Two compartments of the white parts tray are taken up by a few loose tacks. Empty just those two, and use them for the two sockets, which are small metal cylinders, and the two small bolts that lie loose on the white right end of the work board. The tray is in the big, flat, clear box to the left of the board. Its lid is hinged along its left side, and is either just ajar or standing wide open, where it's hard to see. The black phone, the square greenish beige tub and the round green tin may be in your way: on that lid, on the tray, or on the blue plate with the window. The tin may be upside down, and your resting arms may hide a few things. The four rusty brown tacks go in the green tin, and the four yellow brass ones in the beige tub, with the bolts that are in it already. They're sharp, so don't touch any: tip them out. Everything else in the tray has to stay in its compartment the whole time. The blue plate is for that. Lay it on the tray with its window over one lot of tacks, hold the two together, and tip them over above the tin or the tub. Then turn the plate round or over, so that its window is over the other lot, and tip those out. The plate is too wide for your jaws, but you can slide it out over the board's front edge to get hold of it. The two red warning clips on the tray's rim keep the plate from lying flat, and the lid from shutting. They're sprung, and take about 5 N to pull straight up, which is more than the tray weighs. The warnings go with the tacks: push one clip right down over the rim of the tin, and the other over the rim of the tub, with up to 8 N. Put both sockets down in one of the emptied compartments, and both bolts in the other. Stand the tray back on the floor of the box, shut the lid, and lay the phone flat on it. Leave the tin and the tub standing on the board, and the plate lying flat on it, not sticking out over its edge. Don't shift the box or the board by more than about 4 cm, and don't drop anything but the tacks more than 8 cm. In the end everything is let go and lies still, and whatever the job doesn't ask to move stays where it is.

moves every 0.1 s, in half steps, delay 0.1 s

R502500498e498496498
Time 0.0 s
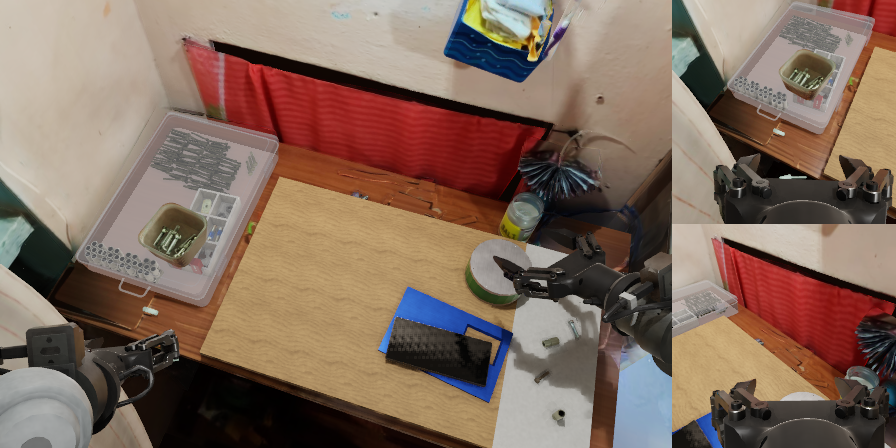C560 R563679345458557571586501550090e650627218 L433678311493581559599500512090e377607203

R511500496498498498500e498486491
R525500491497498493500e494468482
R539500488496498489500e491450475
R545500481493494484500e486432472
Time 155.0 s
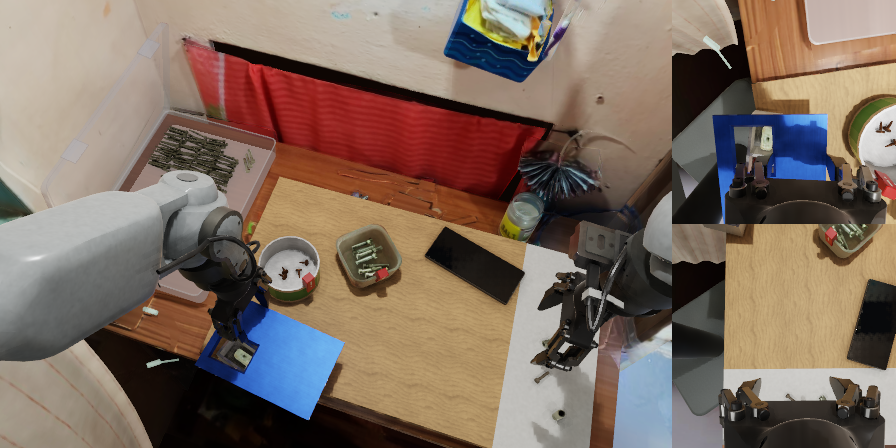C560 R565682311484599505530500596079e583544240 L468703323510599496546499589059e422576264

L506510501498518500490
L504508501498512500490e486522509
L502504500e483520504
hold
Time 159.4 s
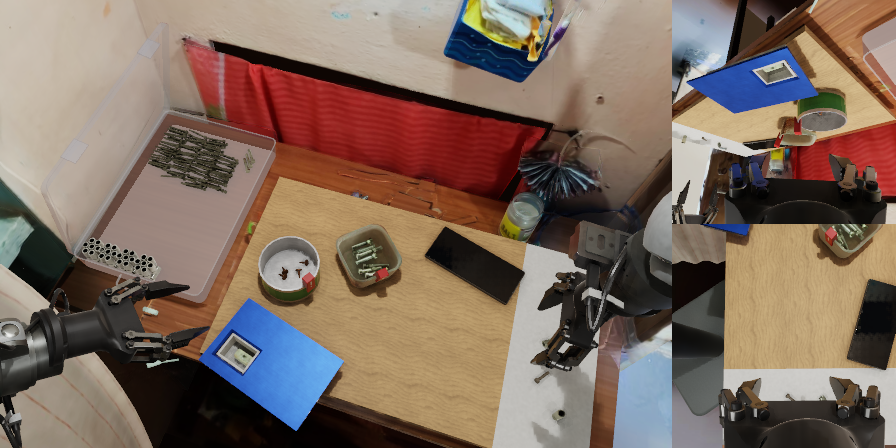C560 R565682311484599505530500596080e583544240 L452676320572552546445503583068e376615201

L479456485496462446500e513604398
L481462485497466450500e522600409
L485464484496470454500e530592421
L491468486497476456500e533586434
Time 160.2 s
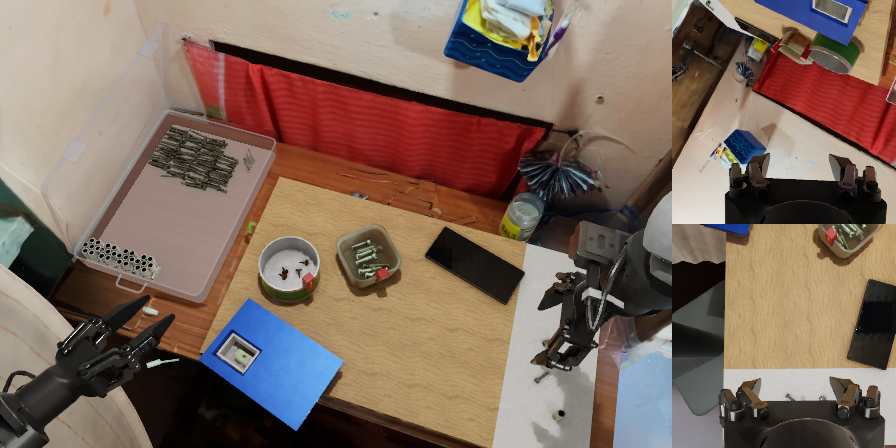C560 R565682311484599505530500596080e583544240 L444662315567510574432548555068e385649170

L500494498e505510495
hold
hold
hold
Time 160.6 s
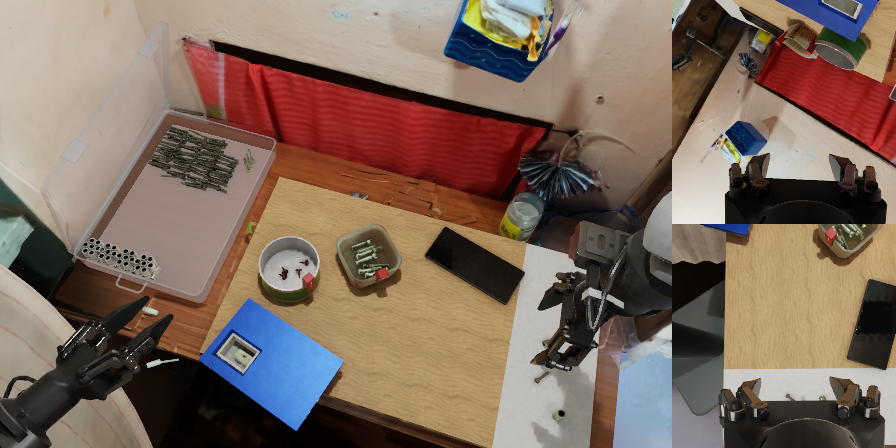C560 R565682311484599505530500596080e583544240 L444661315566507575433550555068e387653168

hold
L497516497494496492500e508510492
L491558486481490475500e524532475
L495614468465486455500e547556453
L513656452453484436500e571572440
L538668439447482427500e589576432
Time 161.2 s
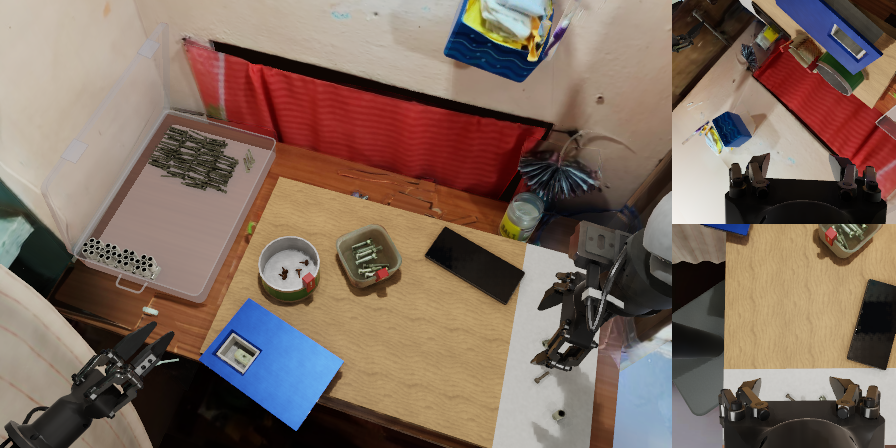C560 R565682311484599505530500596080e583544240 L444676310562505578444573539068e394660162

L567658429448486423500e601568432
L585626431457490429500e599556442
L582590445466492441500e584540455
L559550466480496463500e555522473
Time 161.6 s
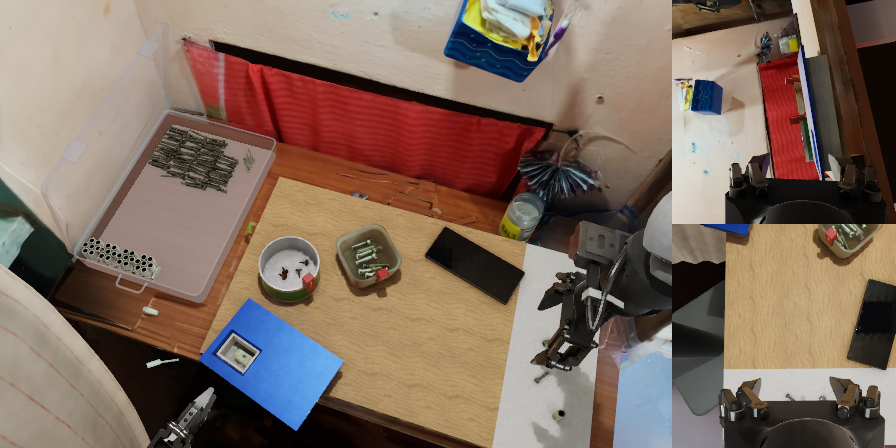C560 R565682311484599505530500596080e583544240 L457704297556501583489599506068e412673150

L526520485493500486500e521508490
L503506497
hold
hold
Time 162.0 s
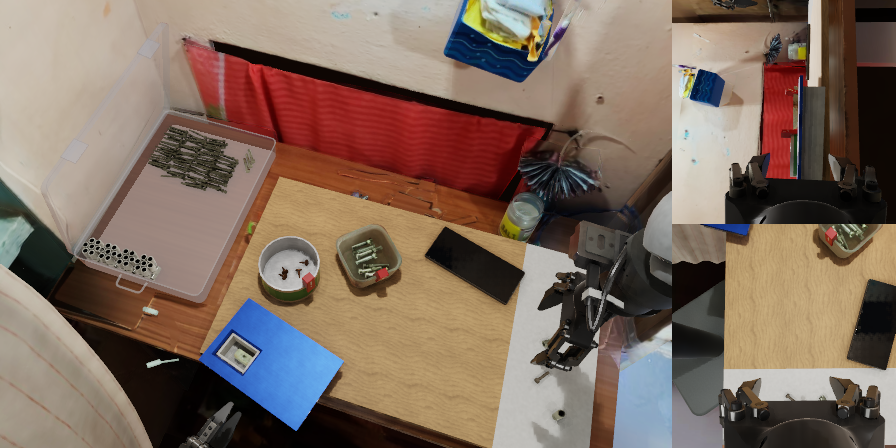C560 R565682311484599505530500596080e583544240 L462709294555500583500600500068e418676148

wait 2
L509502514e502514509
L527502543e503540531
L534498551e504548538
L520494529e503526523
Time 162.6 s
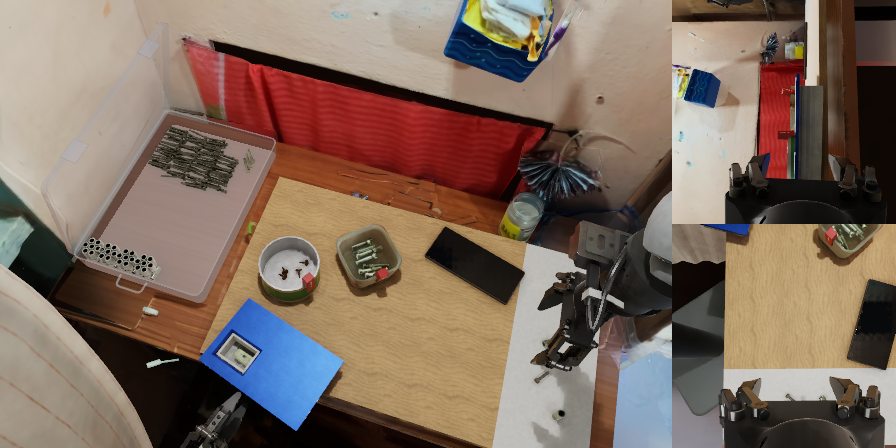C560 R565682311484599505530500596080e583544240 L465709299556501583499600500068e418680150

L505498507
L500500502
hold
hold
L500500502500500500460
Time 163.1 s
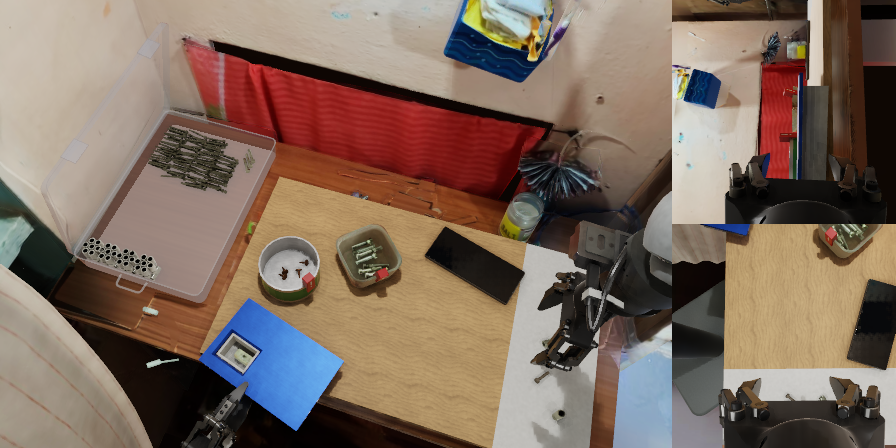C560 R565682311484599505530500596080e583544240 L467709301556500583500600500068e419682153

L500500502500500500460
L500500500498500500460
L500500500498500500462
L502498498500500500474
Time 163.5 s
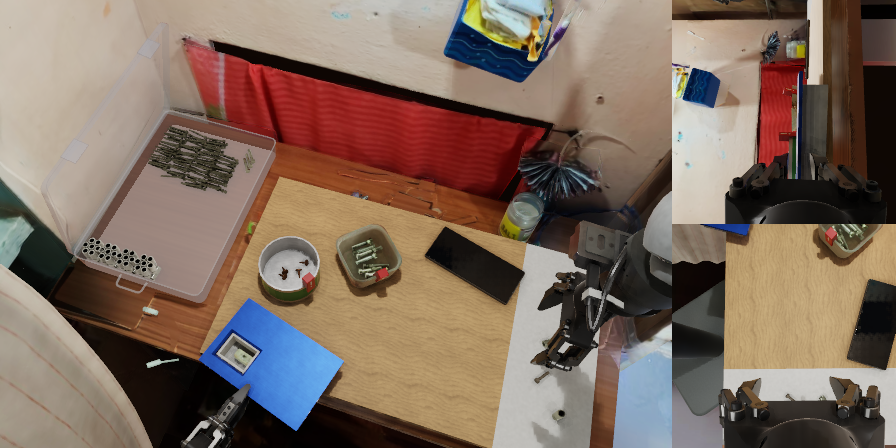C560 R565682311484599505530500596080e583544240 L467709302556500583500600500018e418682153

L500500498500500500490
hold
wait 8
L502468500
L502436500
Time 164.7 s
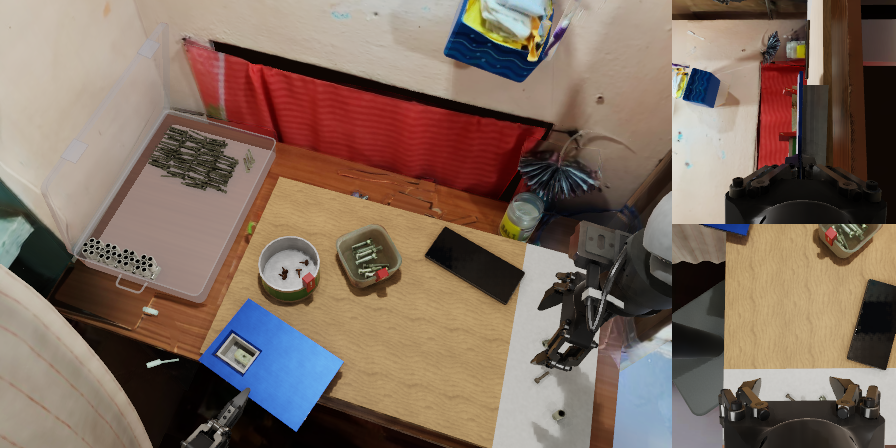C560 R565682311484599505530500596080e583544240 L467708301556501583500600499004e418682152

L502404502
L502392502
L502396500
L504402501
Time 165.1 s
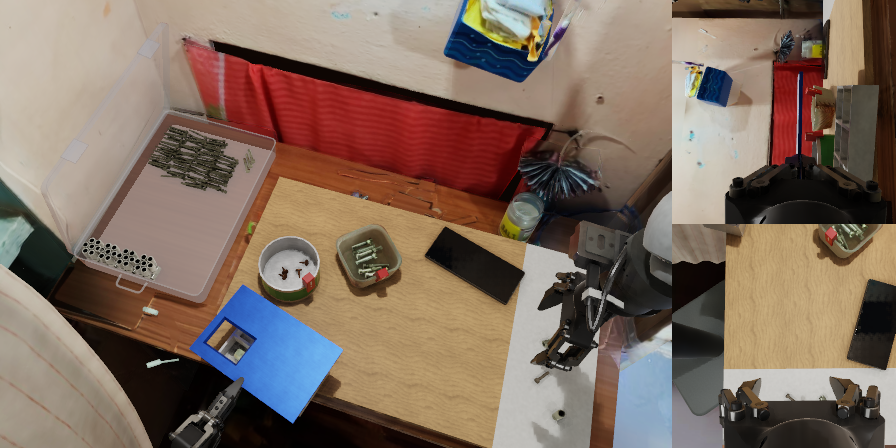C560 R565682311484599505530500596080e583544240 L467692301556502583500600498004e415677151

L502442500480500463496
L502474500455500424496
L502498500443502416496
L500496502445500416497
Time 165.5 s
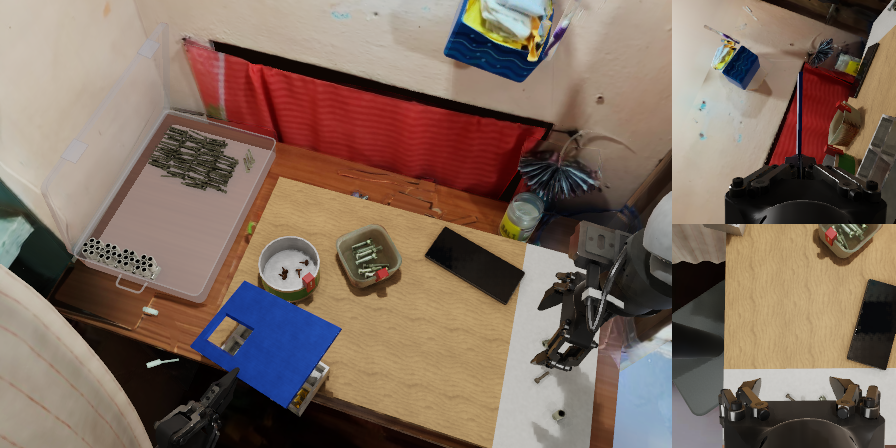C560 R565682311484599505530500596080e583544240 L467683301556500583536590476004e411673151

L500496500445500416496
L500500500443502416496
L500500500443502417496
L498498502445500418496
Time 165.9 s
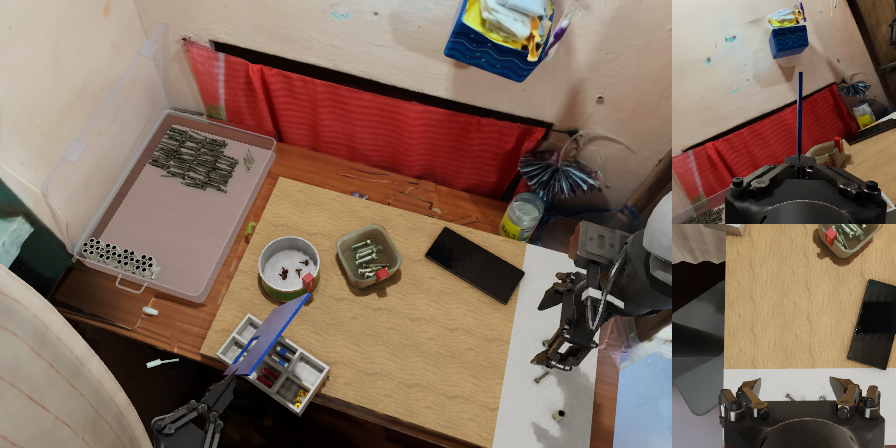C560 R565682311484599505530500596080e583544240 L467683301556500583578533447004e406670153

L500496502445500416496
L497498503445500416497
L500496502445500416496
L500496502445498414496
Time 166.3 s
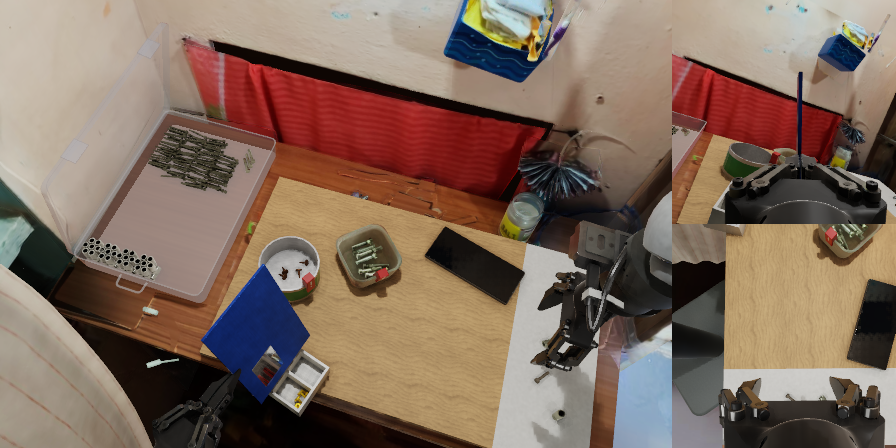C560 R565682311484599505530500596080e583544240 L467683301556500583575457450004e406670154

L500496502470498452496
L500498502494500490496
L500494502
L500492502
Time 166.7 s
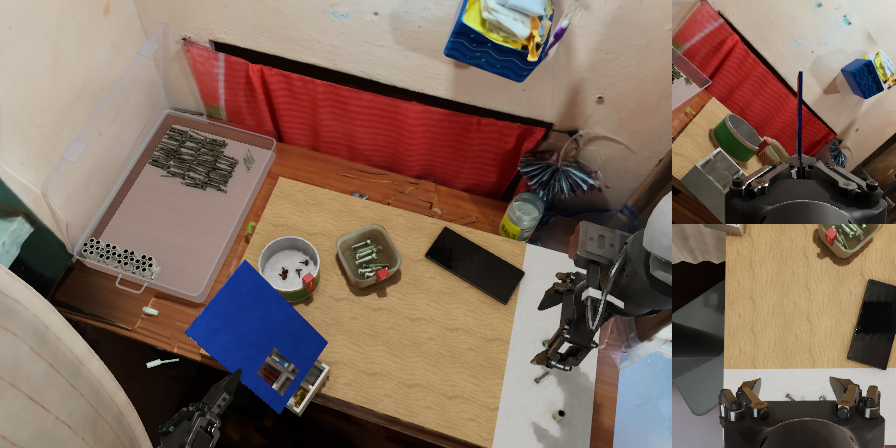C560 R565682311484599505530500596080e583544240 L467683301555500583559429461004e408672153

L500494502
L500494502
L500494502
L500494502
L500494502
L500496502
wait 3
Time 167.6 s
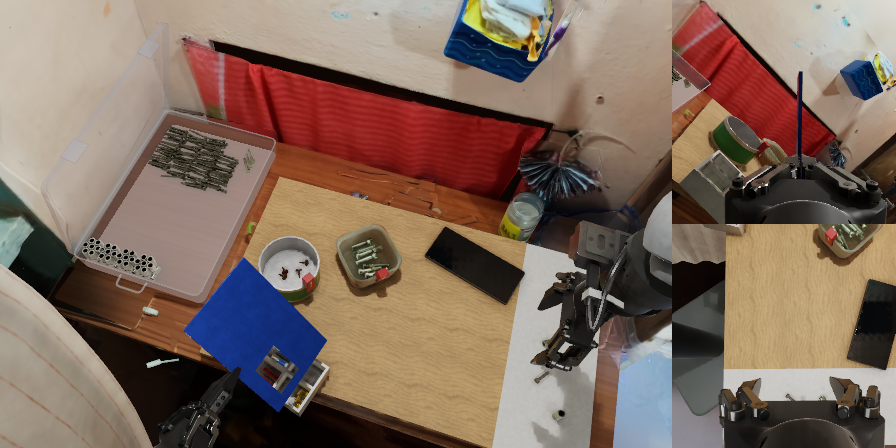C560 R565682311484599505530500596080e583544240 L467682302555500583559429461004e408673154

hold
L498506500497500493496e502502500
L495526503486498480496e506510501
L491554504473498465496e512518503
L491574504465498453496e515524505
L495582503461498446496e519528508
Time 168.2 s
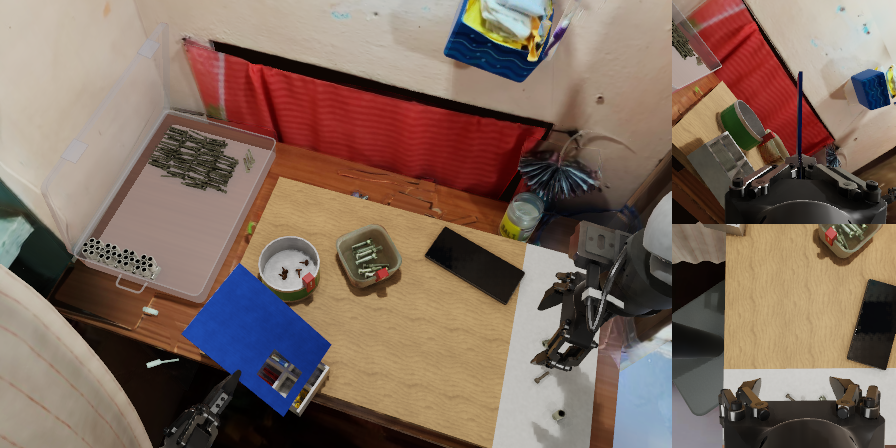C560 R565682311484599505530500596080e583544240 L466689302555500584544415472004e409675154

L502580500463500447496e519528508
L507568497468500450496e517526508
L507554497474500459496e515520507
L505536497483500474496e509514504
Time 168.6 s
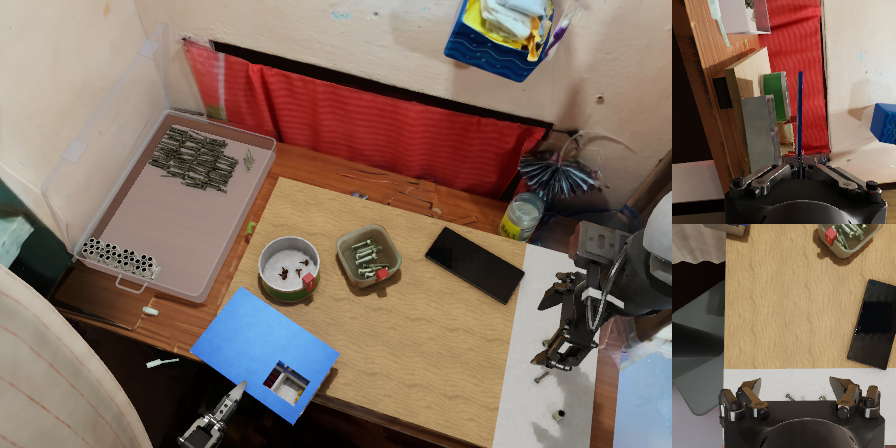C560 R565682311484599505530500596080e583544240 L466703302555500584508400495004e412680156

L502516500494500490496e503506503
L502504500
hold
hold
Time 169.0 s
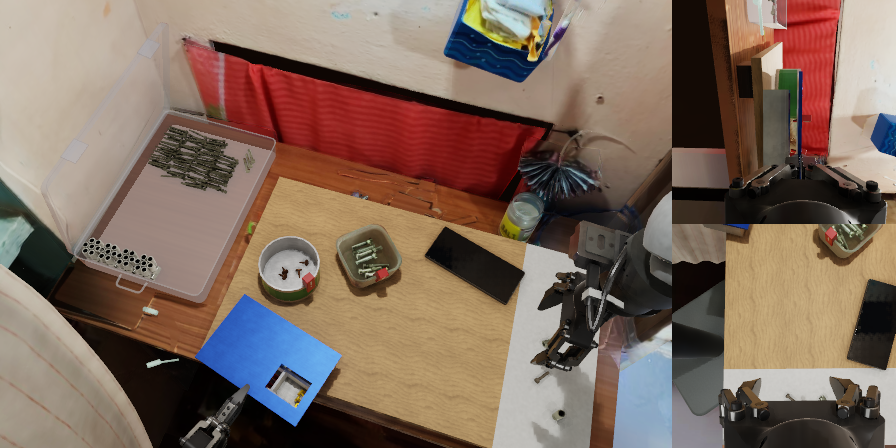C560 R565682311484599505530500596080e583544240 L467706302555500584500400500004e413681156

hold
L502506498e502502502
L505518497500504500496e501506506
L505520497e500506508
L502514500e499504504
L502504500
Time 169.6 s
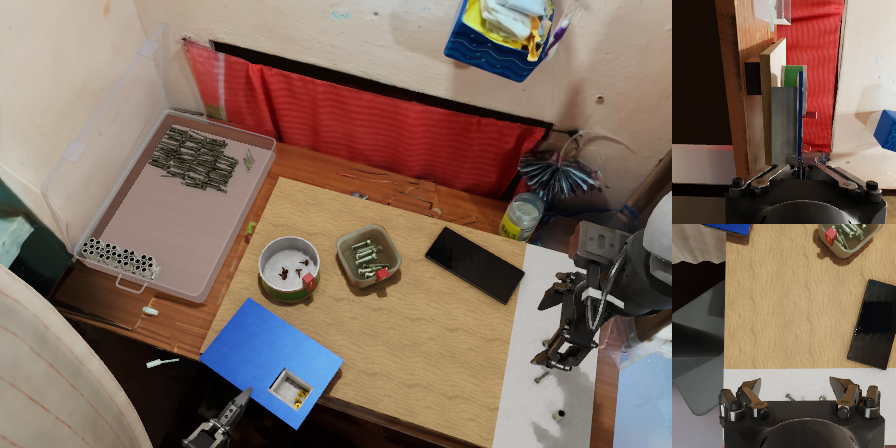C560 R565682311484599505530500596080e583544240 L467709302556500583500400500004e413682157

hold
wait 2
L500502500500500500540
L500502500500500500540
L500502498498500500540
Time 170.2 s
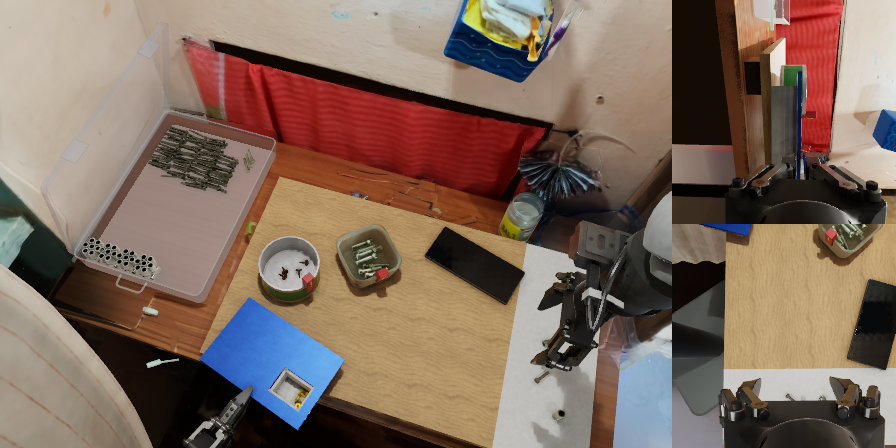C560 R565682311484599505530500596080e583544240 L467709302556499583500400499021e413682157

L500502498498500500540
L500502498500500500528
L500504498500500502516
L498504500
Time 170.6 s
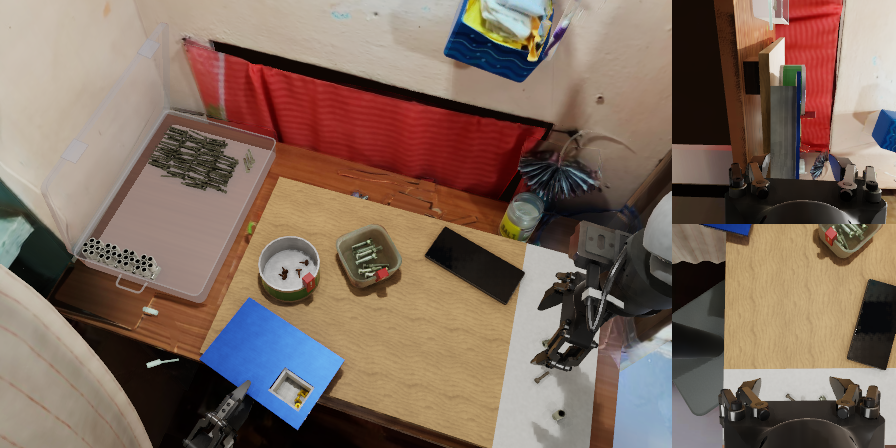C560 R565682311484599505530500596080e583544240 L468708302556499583500400499070e413682157

L498504500
hold
hold
hold
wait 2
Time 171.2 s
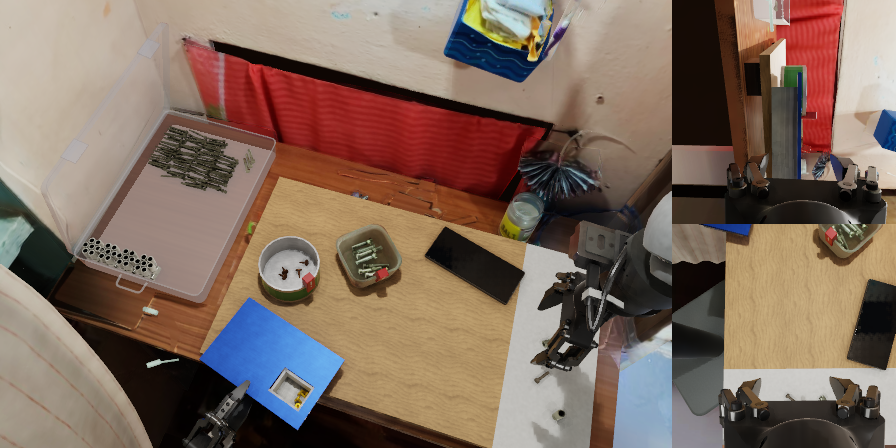C560 R565682311484599505530500596080e583544240 L467709302556500583501400499071e413683158

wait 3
L506508510e506514508
L517522533500496498500e519538525
L522526540e522544531
L514516521e512524519
L502506509
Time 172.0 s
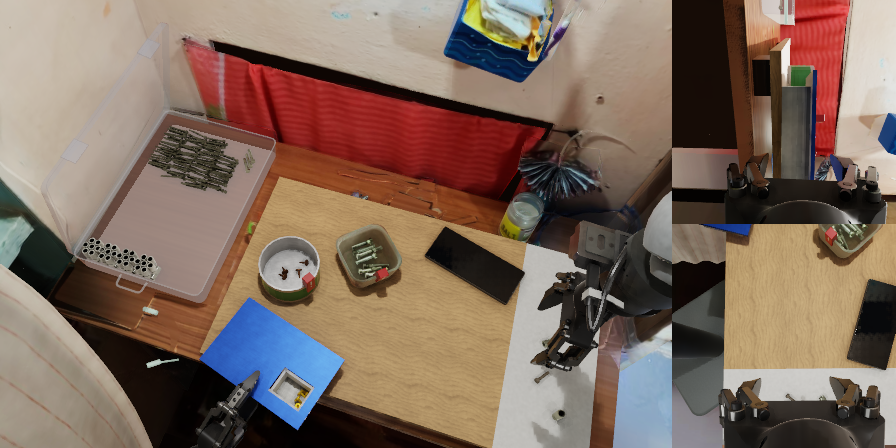C560 R565682311484599505530500596080e583544240 L470712307555499584500400500071e416687161

L500504502
hold
hold
L500502502500500500460
L500502502500500500460
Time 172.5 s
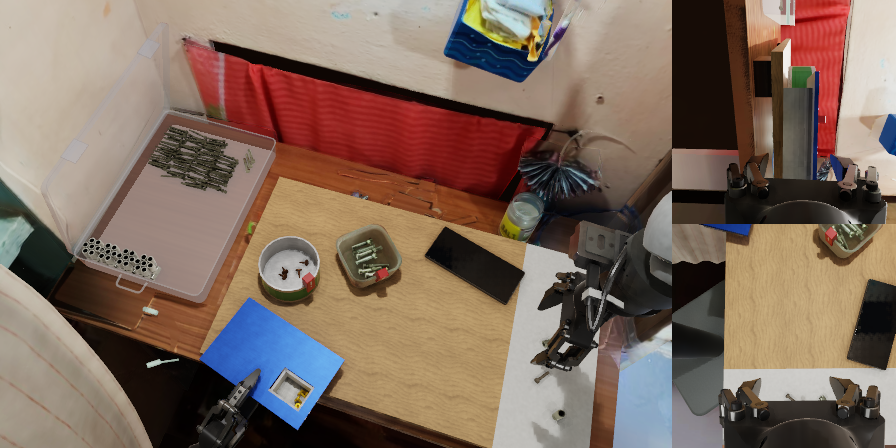C560 R565682311484599505530500596080e583544240 L470712307555499584500400500066e416688161

L502500502500500500460
L502500500500500500460
L502500500500500500467
L502500500500500500467
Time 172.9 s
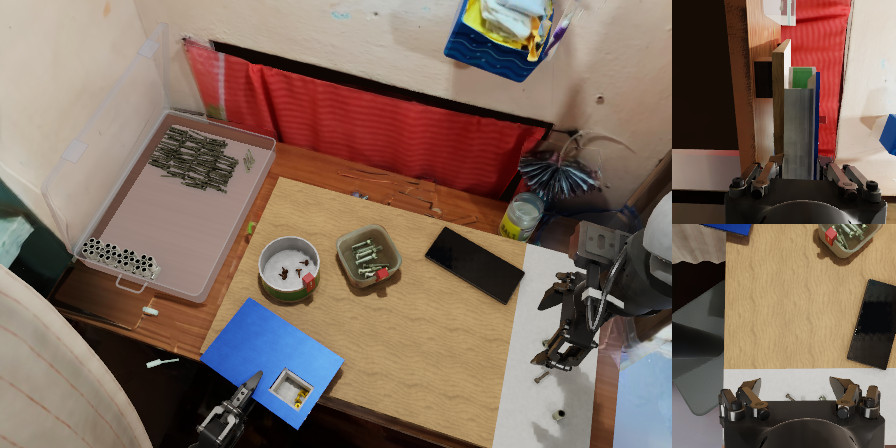C560 R565682311484599505530500596080e583544240 L470712307555500584500400500034e416688161

L502500500500500500467
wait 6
L500460500
L500420500
L500388500e456456494
L502380502e451454499
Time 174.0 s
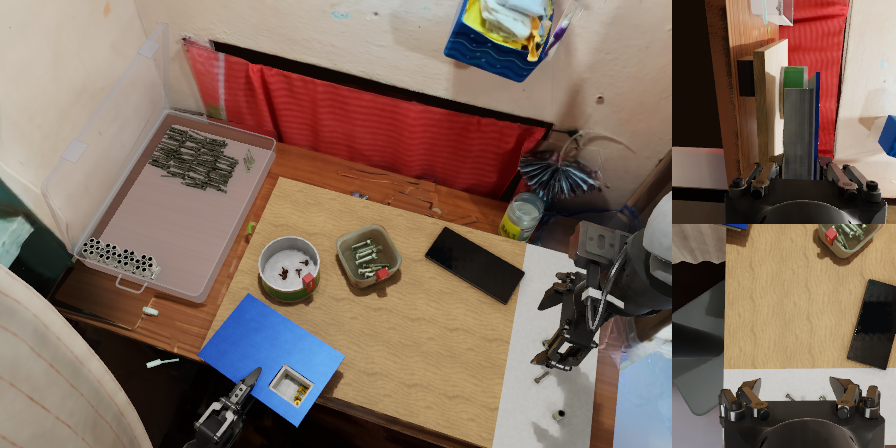C560 R565682311484599505530500596080e583544240 L470705307555502584500400502034e414685160

L504426499
L502466498
L498492500
L496492501
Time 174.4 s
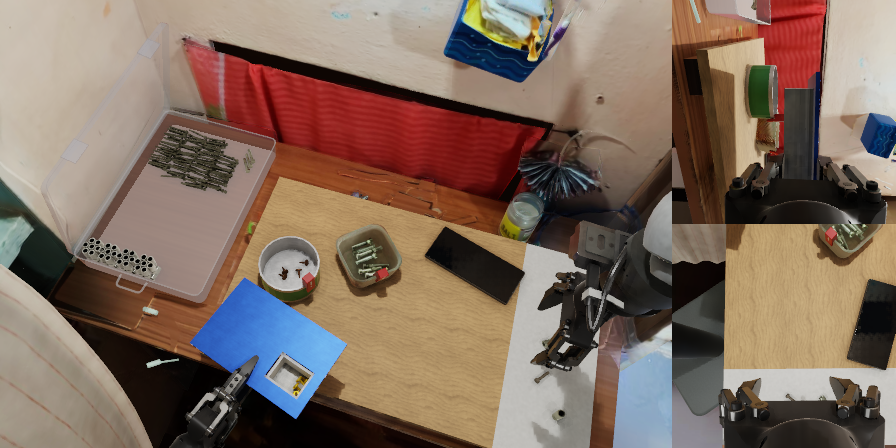C560 R565682311484599505530500596080e583544240 L471694307555501583500400501034e408680160

L496492501
L496492501
L498490502
L498490502
L498492502
L498492502
L498492502
L498492502
L498492502
L498494502
L500496500
hold
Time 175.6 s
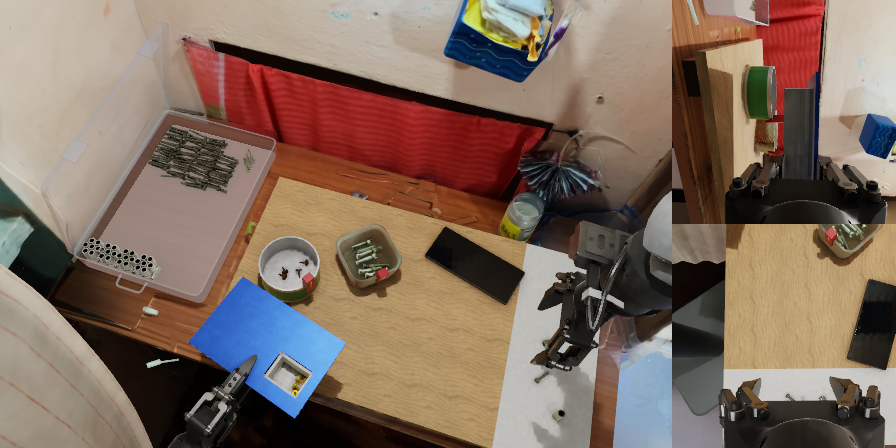C560 R565682311484599505530500596080e583544240 L470693307555500584500400500034e408681161

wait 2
L502498502e500502502
L501498513503500503490e499510512
L505500526506500508490e498520526
L508504539510500510490e499532541
L513504550513502513490e498538555
L517502563515504514490e497542569
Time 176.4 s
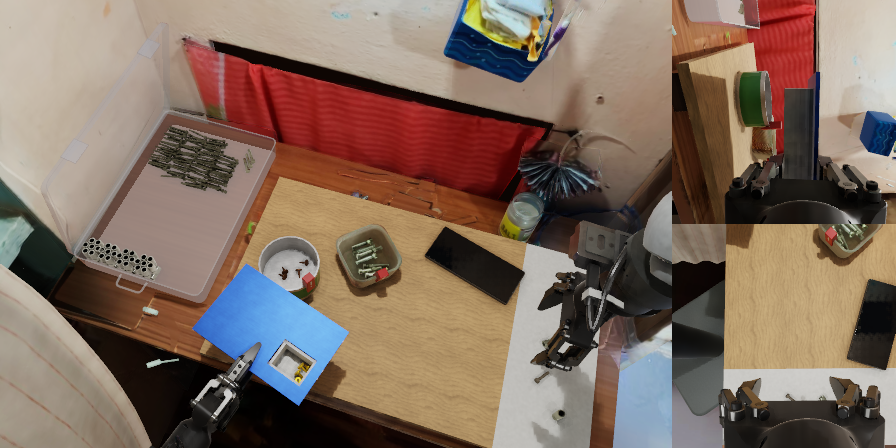C560 R565682311484599505530500596080e583544240 L472693313555498583506400494034e408685167

L521496572519504517490e494542581
L528492578522504521490e494538593
L535488584523506526490e491534603
L542482587524508528490e491526613
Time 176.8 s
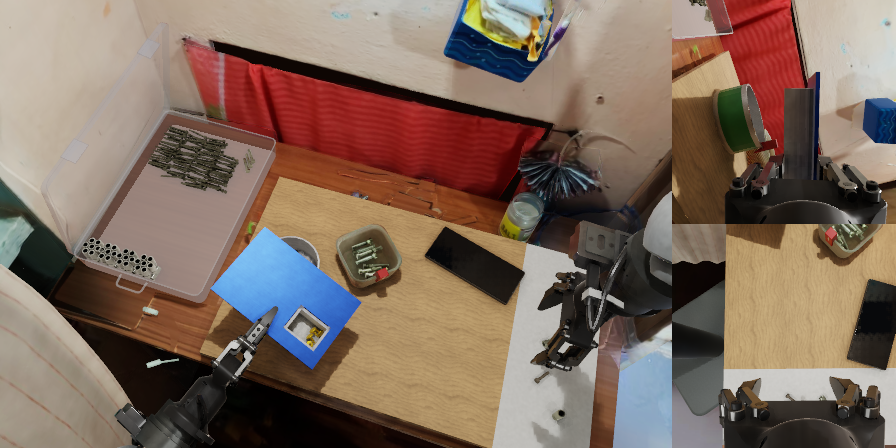C560 R565682311484599505530500596080e583544240 L477692328559495581520404479034e407692183

L543476590524508528490e488516618
L547472591526508530490e487504622
L548468589527508533490e487492622
L547466582527508535490e488482618
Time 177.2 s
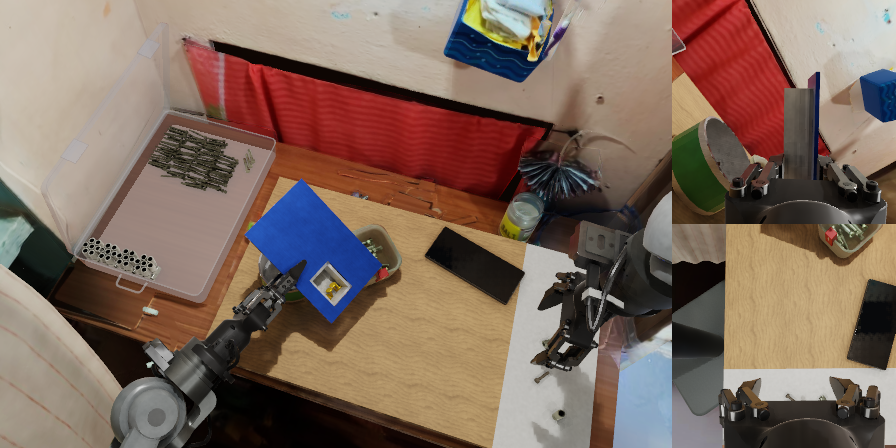C560 R565682311484599505530500596080e583544240 L487687345565494576538416461034e404695207

L542466577527508535490e488472610
L535466571526506532490e489466602
L528468566524504530490e491462588
L524472557521504527490e493462576
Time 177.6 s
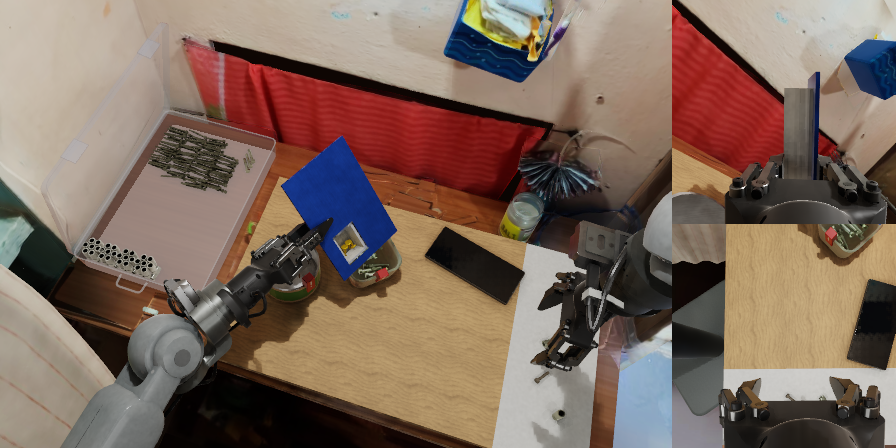C560 R565682311484599505530500596080e583544240 L496680359570496571553437444034e402690228

L519476545517502524490e495466560
L511480535513500517490e496472544
L505488524508500510490e498482526
L499496512503500505490e499494512
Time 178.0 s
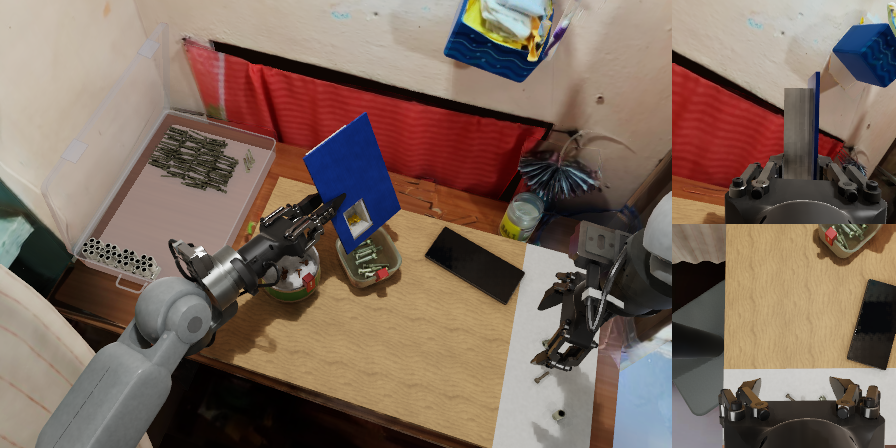C560 R565682311484599505530500596080e583544240 L499676367572499569560452436034e401683239

L497500505
L497498505
L497498505
L497496505
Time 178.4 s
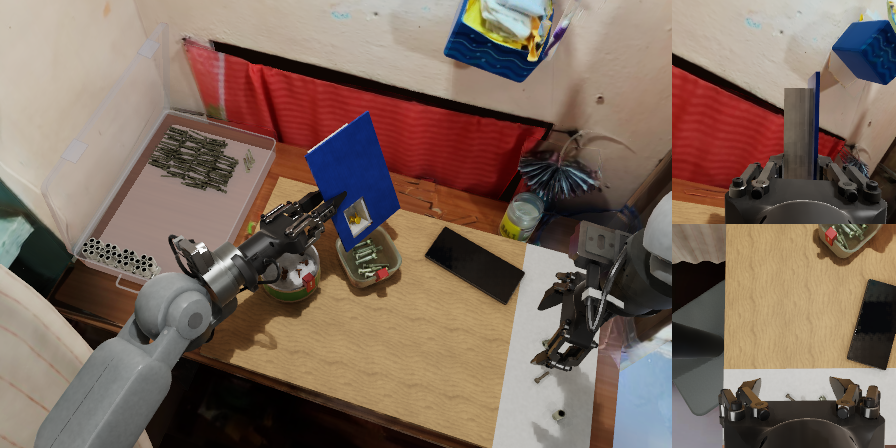C560 R565682311484599505530500596080e583544240 L500676367573500569560453436034e401683240

L497496505
L497496505
L497496505
L497496505
L504498499514498511490
L510502492526498522490
L518508482527500527490
L519510480525500526490
L519510480525502526490
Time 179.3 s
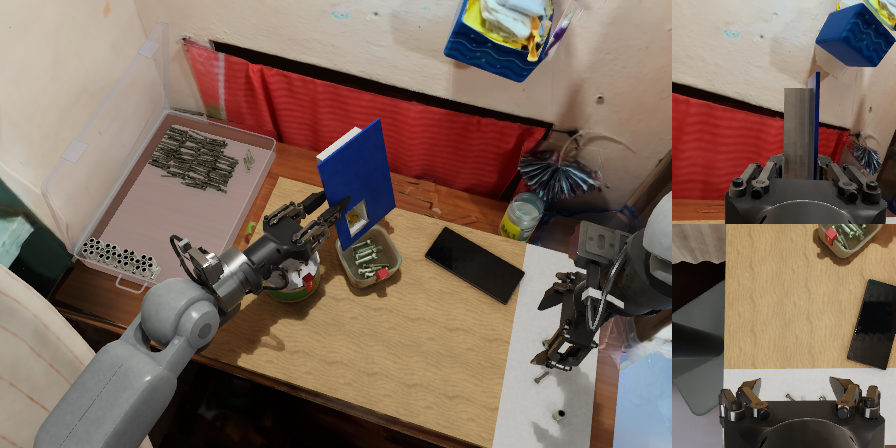C560 R565682311484599505530500596080e583544240 L501677366572500570567474430034e400682240

L519512478527502527490
L519512480527500525490
L521512478527500525490
L521506478527500527490
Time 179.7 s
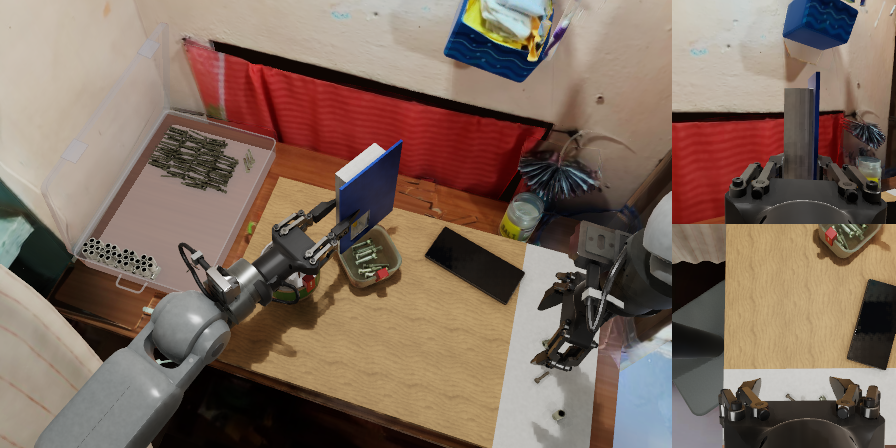C560 R565682311484599505530500596080e583544240 L505679362572500569569502428034e398680239

L519502480527500527490
L519498480527500525490
L519502478527500525490
L521504478527500525490
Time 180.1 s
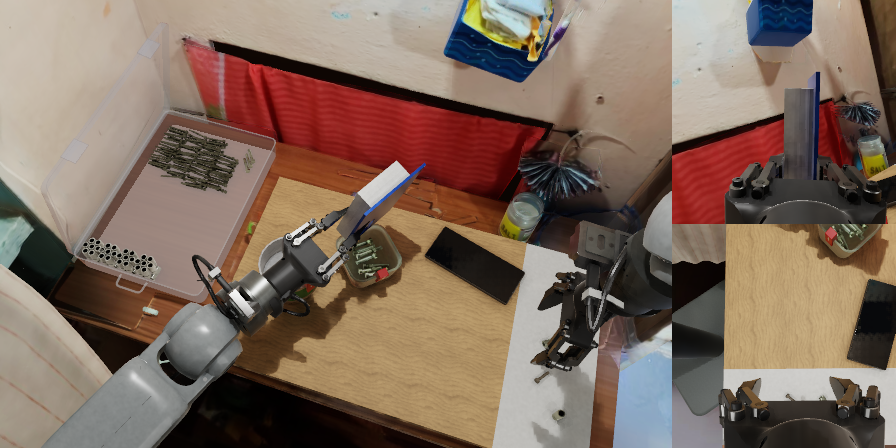C560 R565682311484599505530500596080e583544240 L509680359572500569566530431034e397679239

L521504480527500525490
L519506480527502527490
L517508479527500527490
L517510481527500525490
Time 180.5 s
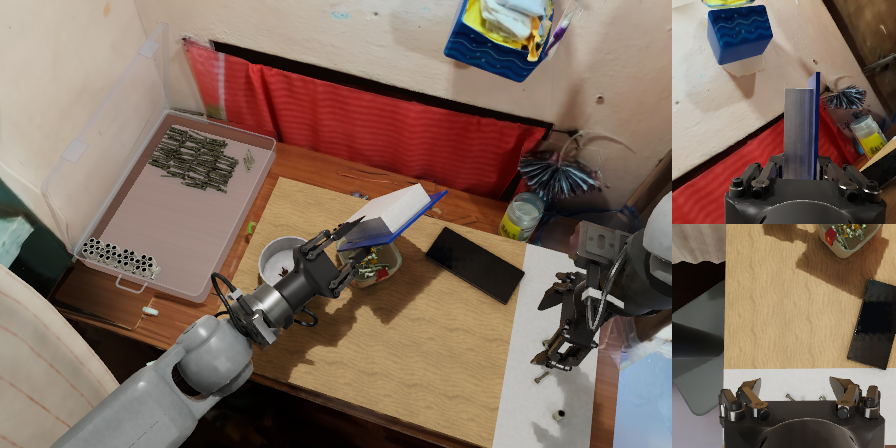C560 R565682311484599505530500596080e583544240 L512682355573500569557556440034e396677239

L519514480525500524490
L509506488515500514490
L503498495
L498474502494498492490
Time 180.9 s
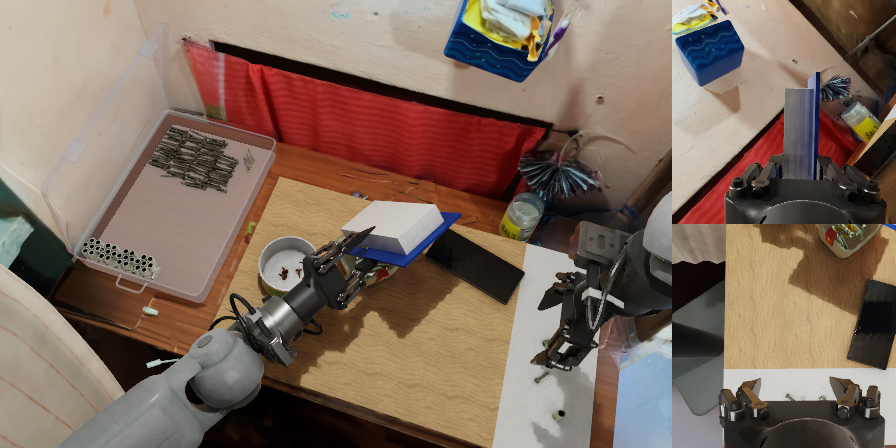C560 R565682311484599505530500596080e583544240 L515684352573501568548571448034e396677240

L498456502483498484490
L500438500481500477490
L498438500477500474490
L498464500457498455490
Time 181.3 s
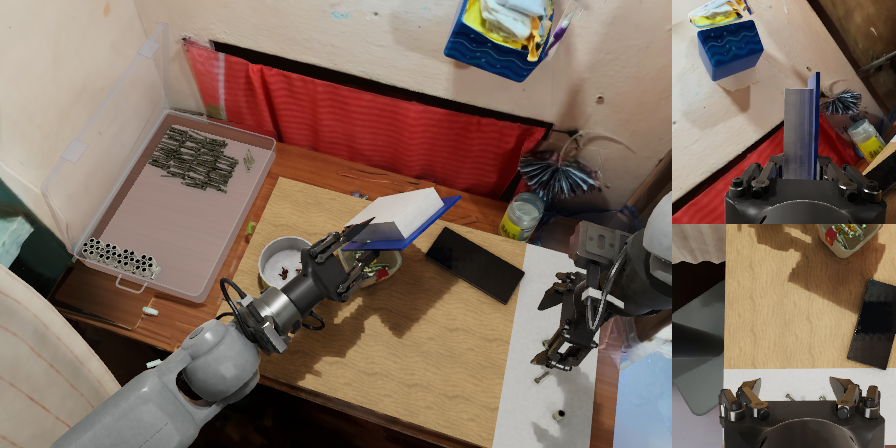C560 R565682311484599505530500596080e583544240 L515676352573501568556556439034e396677240

L498484502438498437490
L500502500429498431490
L497504503429498431490
L495500503429498431490
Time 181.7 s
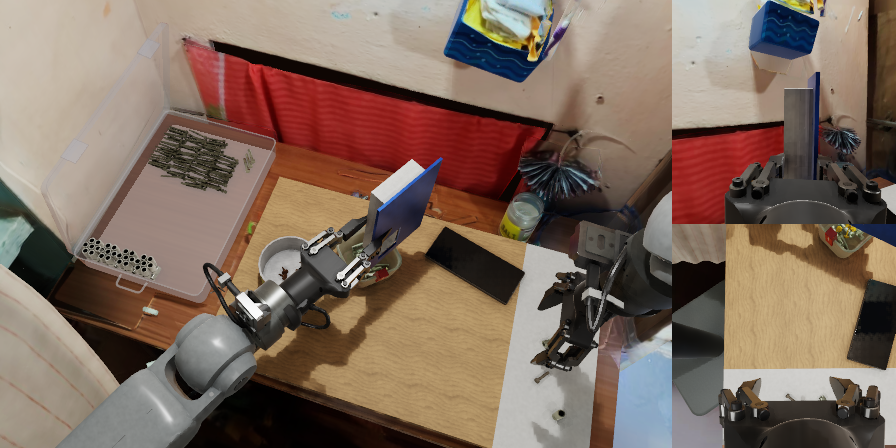C560 R565682311484599505530500596080e583544240 L515672351573500568568494427034e399683237

L495504503429498433490
L495502503429498433490
L497502503429498433490
L498504502429498433490
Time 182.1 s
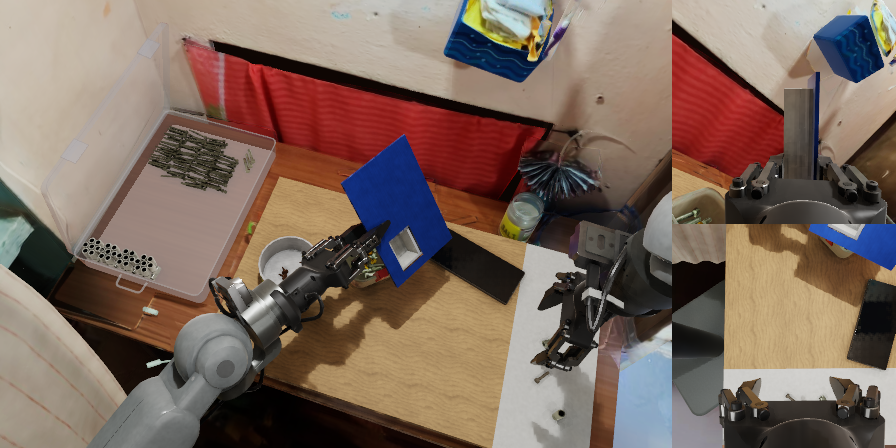C560 R565682311484599505530500596080e583544240 L515672352572500569548428450034e406692233

L498504500429500431490
L498504500460500460490
L498504500492500492490
hold
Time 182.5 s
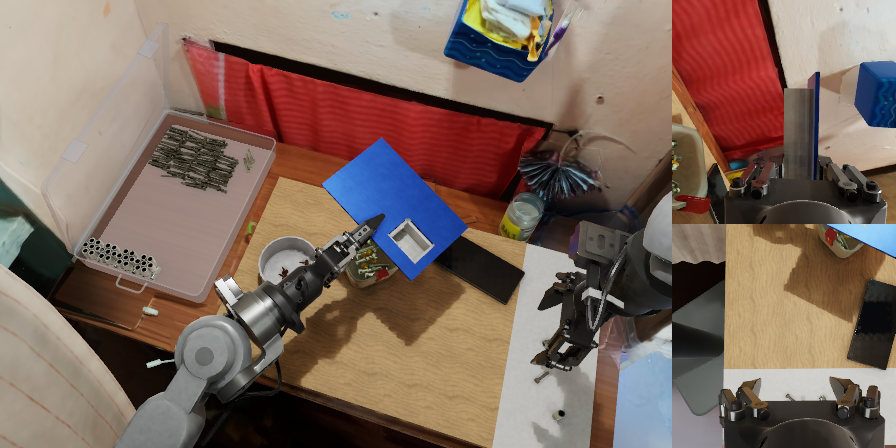C560 R565682311484599505530500596080e583544240 L514672352572500570517403482034e413698230

L503504497
L502504498
L502502498
L503502497
L503502497
L503502497
L503502497
L503502497
L503502497
L503502497
L502502498
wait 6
L506502493e497498497
L513512478500504498490e483490494
L524522456500508498490e466478488
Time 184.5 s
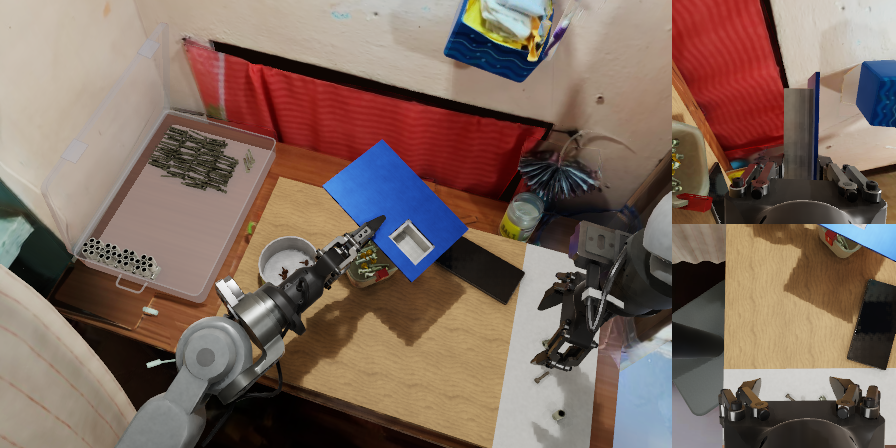C560 R565682311484599505530500596080e583544240 L515673351572499569516403482034e412697230

L530538437499510496490e451466483
L529550416497512493490e439454478
L520566402493512494490e433444471
L503574394489508493490e432438466
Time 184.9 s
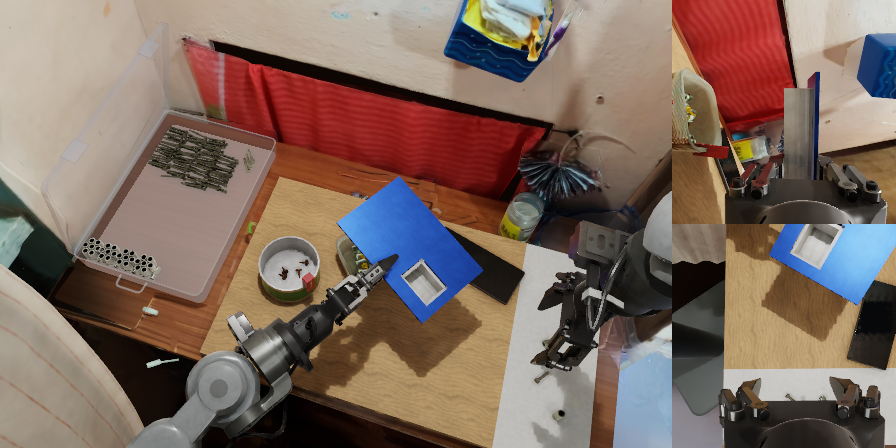C560 R565682311484599505530500596080e583544240 L520682338576497564511402482034e402690225

L486576390488504491490e433432460
L468576388488500491490e438428457
L454570393485496493490e444426457
L444560401485492493490e454430457
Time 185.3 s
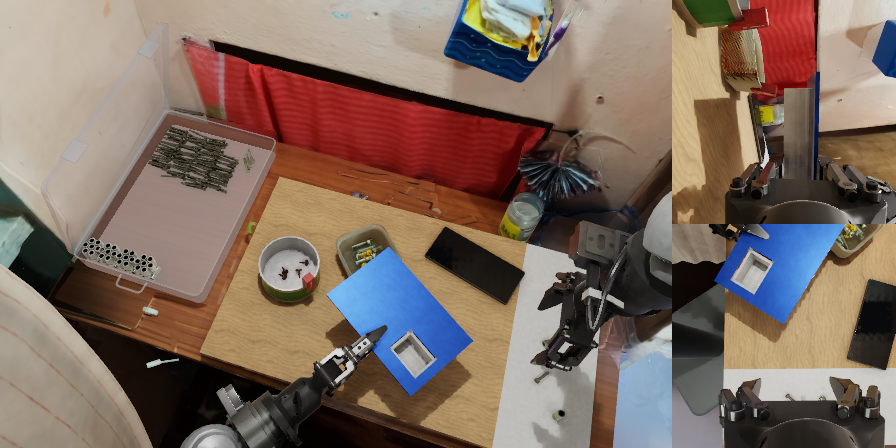C560 R565682311484599505530500596080e583544240 L515697316577497564504401490034e389676217

L442546413487490493490e464438459
L447536427489490495490e473448465
L459522446493492496490e481460473
L476510468497496497490e489476485
